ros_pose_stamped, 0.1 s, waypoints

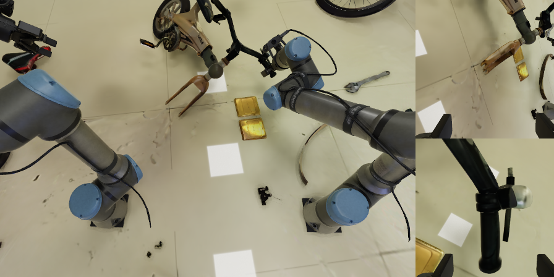R 625 -264 214, 57 2 -82, 51 -79 34, 88. L 479 577 438, 10 -70 -71, -19 -71 68, 88. Camera -142 8 1001, 44 2 -90, 2 -100 -2
right_pose: {position: {x: 0.6253, y: -0.2643, z: 0.2140}, orientation: {x: 0.903, y: 0.310, z: 0.285, w: 0.089}}
right_gripper: {position: 0.0875}
left_pose: {position: {x: 0.4793, y: 0.5774, z: 0.4384}, orientation: {x: 0.921, y: -0.071, z: 0.083, w: 0.375}}
left_gripper: {position: 0.0876}

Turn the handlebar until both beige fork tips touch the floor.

right_pose: {position: {x: 0.6403, y: -0.2640, z: 0.1890}, orientation: {x: 0.905, y: 0.306, z: 0.283, w: 0.086}}
right_gripper: {position: 0.0656}
left_pose: {position: {x: 0.4799, y: 0.5779, z: 0.4374}, orientation: {x: 0.922, y: -0.070, z: 0.084, w: 0.372}}
